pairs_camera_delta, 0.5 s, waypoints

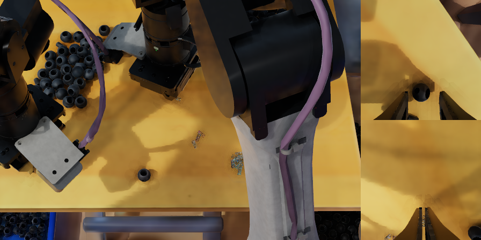R -14 -41 866, 2 53 84, 45 -76 47, 2. L -194 50 816, 5 54 84, -63 67 -39, 30. Camera 755, 0 -50 -87

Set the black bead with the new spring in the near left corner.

R: position x=-5 y=-20 z=-33 rotation rx=+3.9 ry=-4.5 rz=+5.3 grip=-2 | L: position x=-1 y=+2 z=+7 rotation rx=-0.1 ry=-0.3 rz=-0.1 grip=+1
